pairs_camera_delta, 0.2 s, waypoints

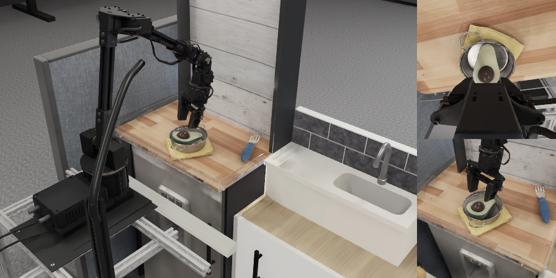R -52 -48 1187, -24 88 40, 55 47 -69, 41. Camera 657, 0 -85 -52

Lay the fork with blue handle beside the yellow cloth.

position x=+34 y=+8 z=-5 rotation rx=+1.6 ry=-3.1 rz=-4.4
